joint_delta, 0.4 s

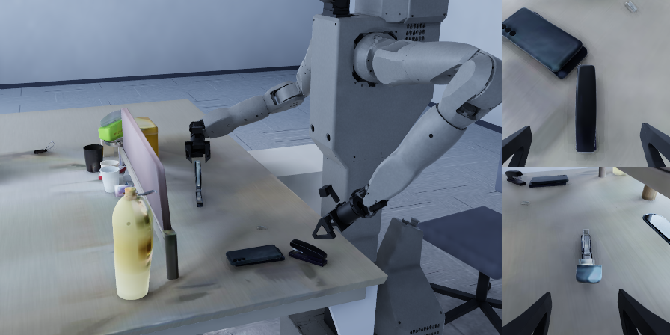R joints 8 -53 2 73 -37 18 83, 448 -455 111, 23 92 -31, 97 -25 -1, 55. L joints -18 100 -46 -126 48 -12 -1, 271 303 120, 42 -60 -68, -82 -57 0, 89. Camera 1019 1694 887, -33 -88 -34, -94 35 0

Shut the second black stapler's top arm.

R487524523507528496454496 L501500500501499496497501
